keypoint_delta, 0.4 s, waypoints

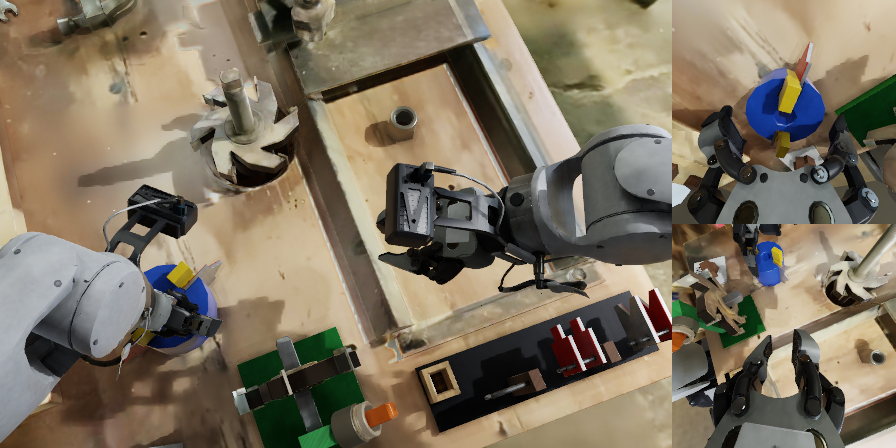R 55 638 191, -78 63 1, 6 6 100, 27. L -201 740 145, 6 99 15, 93 0 -36, 119. Camera 798, 0 95 32, 100 0 0

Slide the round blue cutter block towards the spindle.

R490495512511513508509508499 L500506499504500498496500501
